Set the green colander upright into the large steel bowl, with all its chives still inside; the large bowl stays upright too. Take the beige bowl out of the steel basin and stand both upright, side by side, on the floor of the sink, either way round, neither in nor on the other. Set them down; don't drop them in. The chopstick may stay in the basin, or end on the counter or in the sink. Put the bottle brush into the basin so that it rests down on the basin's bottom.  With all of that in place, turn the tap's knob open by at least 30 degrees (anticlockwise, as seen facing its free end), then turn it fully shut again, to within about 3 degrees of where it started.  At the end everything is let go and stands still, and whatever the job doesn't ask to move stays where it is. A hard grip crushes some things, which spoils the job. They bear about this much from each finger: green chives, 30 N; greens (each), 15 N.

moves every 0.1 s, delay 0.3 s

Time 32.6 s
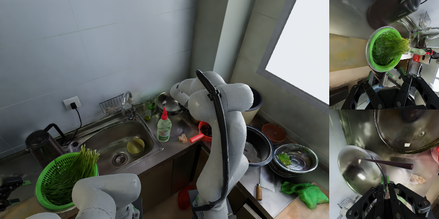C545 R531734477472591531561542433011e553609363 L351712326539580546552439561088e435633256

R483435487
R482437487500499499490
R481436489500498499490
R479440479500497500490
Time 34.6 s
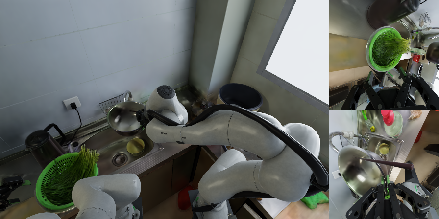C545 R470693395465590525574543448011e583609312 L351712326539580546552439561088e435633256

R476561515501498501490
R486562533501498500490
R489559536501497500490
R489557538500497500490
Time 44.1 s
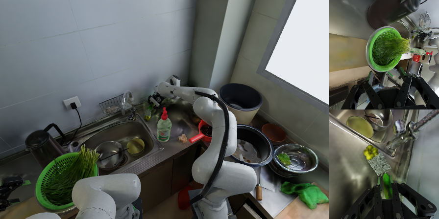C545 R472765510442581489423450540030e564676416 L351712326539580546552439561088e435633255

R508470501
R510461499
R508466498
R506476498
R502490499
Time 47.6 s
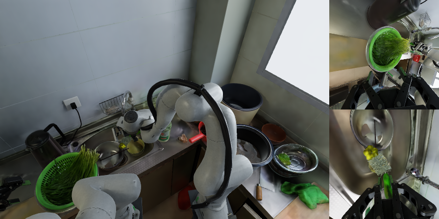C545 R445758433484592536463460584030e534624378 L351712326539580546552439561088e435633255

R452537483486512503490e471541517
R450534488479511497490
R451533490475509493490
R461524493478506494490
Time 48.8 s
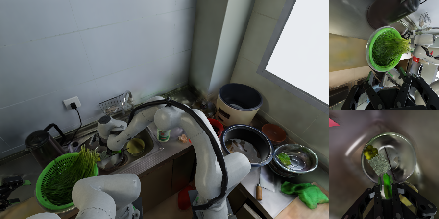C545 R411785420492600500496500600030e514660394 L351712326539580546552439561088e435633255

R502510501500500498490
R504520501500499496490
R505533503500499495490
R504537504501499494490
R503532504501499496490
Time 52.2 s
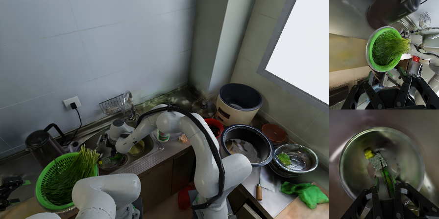C545 R408805428474596493496506600045e517677400 L351712326539580546552439561088e435633255

R505493502504498496500
R510486504508496492500
R520471507514493486500
R528464510518491482500
R534461516523491483500
R534463518525491485500
R535466523528492490508
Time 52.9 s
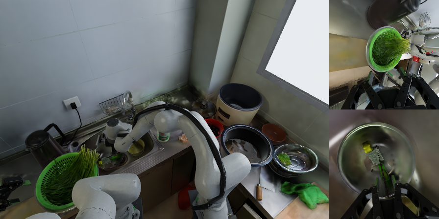C545 R414797431489599506487492599045e514668396 L351712326539580546552439561088e435633255

R534464528529493493508
R531463530531495499510
R529463531531497503500
R525467532531500507506
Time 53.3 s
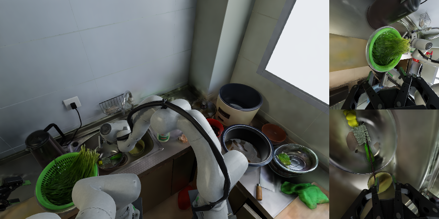C545 R429778443505588548468456584053e511648383 L351712326539580546552439561088e435633255

R524470532530502508500
R520475531530504508500e487500480
R518478528529506510500e483509484
R516480527528506510500
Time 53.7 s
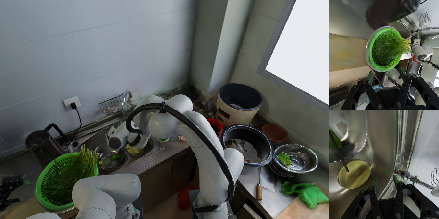C545 R440763457500558582473422556060e509639372 L351712326539580546552439561088e435633255

R516482528527506510500
R512487523520505507500
R506491515514503505500
R501496506506501503500
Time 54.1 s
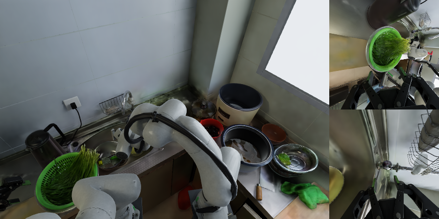C545 R448753470504520598490403520060e503642367 L351712326539580546552439561088e435633255

hold
hold
hold
hold
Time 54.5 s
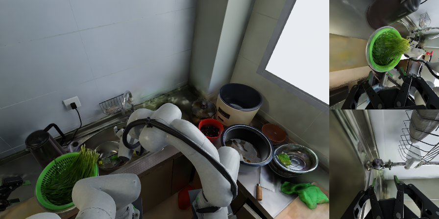C545 R449751473506508599495400508060e500647367 L351712326539580546552439561088e435633255

hold
hold
hold
hold
R493507506
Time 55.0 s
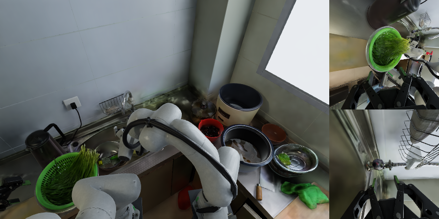C545 R449751473506508599495401509060e499649368 L351712326539580546552439561088e435633255

R486513513
R480515517
R480512516
R481505511
R483503508
R490502504
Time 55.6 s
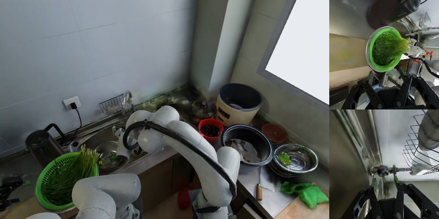C545 R443756479505508600495400508060e498655370 L351712326539580546552439561088e435633255

R497502501
R501501500500500499460
R501501500500500500460
R500500501500500500460
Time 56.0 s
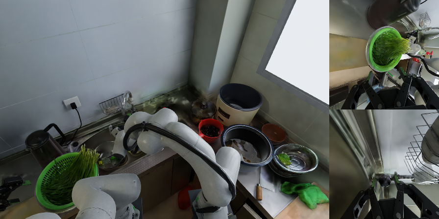C545 R438757481505508600495400508060e497659371 L351712326539580546552439561088e435633255

R500500501500500500460
R500501500500500500460
R500501500500500500460
R500501500498500496460
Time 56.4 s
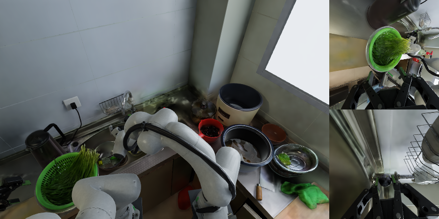C545 R438757481505508600495400508043e497659371 L351712326539580546552439561088e435633255

R500501500496500493490
R500501500492499487490
R500502500490499483490
R500502500489499480490
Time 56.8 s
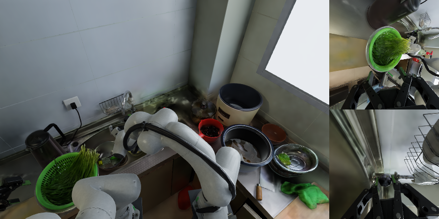C545 R438757481506510599489401510043e497658372 L351712326539580546552439561088e435633255

R500502500489499480490
R499502500489499481490
R499502500490499482490
R499502500491500485490
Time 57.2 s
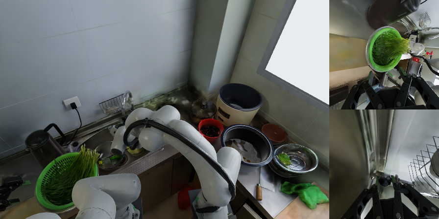C545 R439757481508521598465409522043e499655372 L351712326539580546552439561088e435633255

R499502500492500487490
R499502500495500492490
R499502500496500495490
R499502500
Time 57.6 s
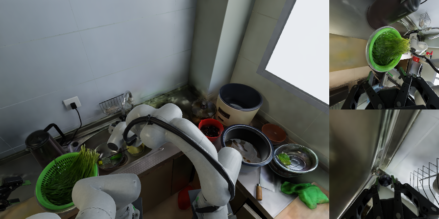C545 R439757481514530594443424532043e501653374 L351712326539580546552439561088e435633255

R499502500
R499502500
R499502500
R499502500
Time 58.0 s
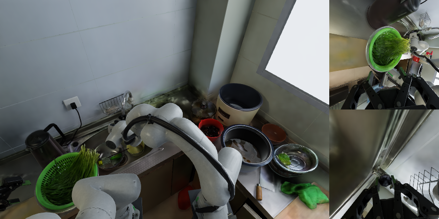C545 R439757481516533593438430535043e501653374 L351712326539580546552439561088e435633255

R499502500
R499502500
R499502500
R499502500
R499502500
R499502500
R499502500
R499502500
R498502500501500505490
R498502500503500508490
R498501500507500514490
R498501501509500518490
R498501500510501519490
R498501500510501518490
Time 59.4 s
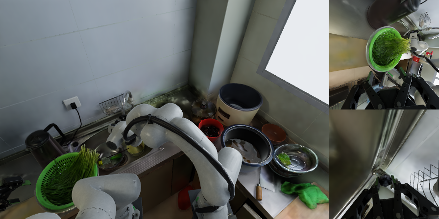C545 R439757481514531594444424533043e501653374 L351712326539580546552439561088e435633255

R499500500510501518490
R499500500509500517490
R499500500508500514490
R499500500507500513490
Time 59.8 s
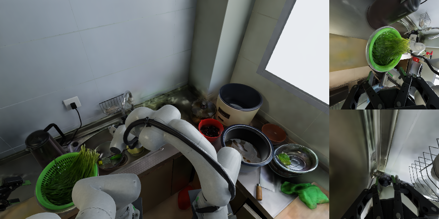C545 R439757481508519598472406520043e499655372 L351712326539580546552439561088e435633255

R499500500506500510490
R499500500505500508490
R500500500503500506490
R500500500503500505490
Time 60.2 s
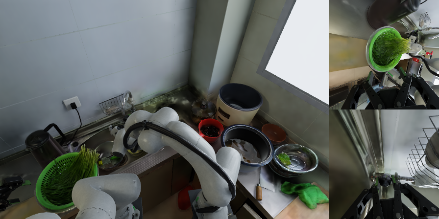C545 R439757481506511599489401512043e497658372 L351712326539580546552439561088e435633255

R500500500503500504490
R500500500503500504490
R500500500502500503490
hold
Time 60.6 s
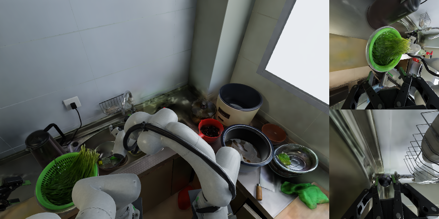C545 R438757481505507600497400507043e497659371 L351712326539580546552439561088e435633255

hold
hold
R499501500500500501516
R499501499500500501516
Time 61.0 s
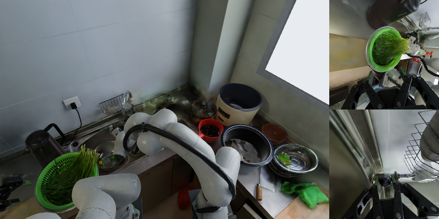C545 R439756481505506600499400506043e496660371 L351712326539580546552439561088e435633255

R499501499500500501516
R500500499500500499512
R511497495499500497500
R521495491498500494500
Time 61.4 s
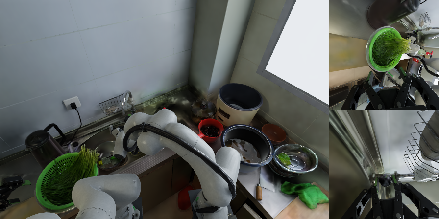C545 R438757481505506600501400506052e496660371 L351712326539580546552439561088e435633255

R537486485498500495500
R544478483498500497500
R541478484
R531482487
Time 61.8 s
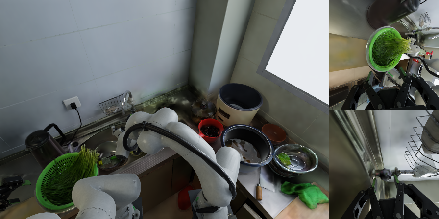C545 R444756479506507600497400508059e498655370 L351712326539580546552439561088e435633255

R513491494
R504497497
hold
hold
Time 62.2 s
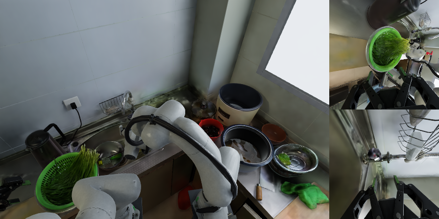C545 R460749474506509599495401509059e503642367 L351712326539580546552439561088e435633255

hold
hold
hold
hold
hold
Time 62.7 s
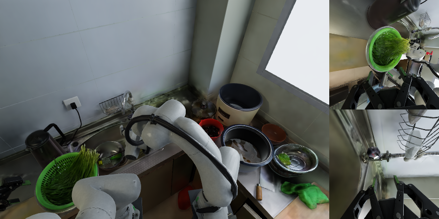C545 R459749474506509599495401509059e503642367 L351712326539580546552439561088e435633255

hold
hold
hold
hold
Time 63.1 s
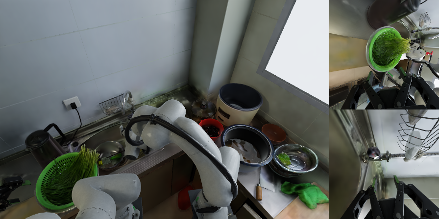C545 R459749474506509599495401509059e503642367 L351712326539580546552439561088e435633255

hold
hold
hold
hold
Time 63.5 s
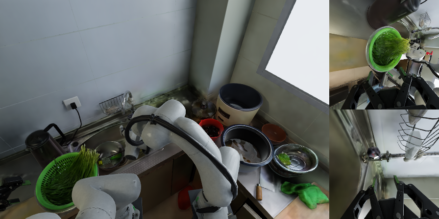C545 R459749474506509599495401509059e503642367 L351712326539580546552439561088e435633255

hold
hold
hold
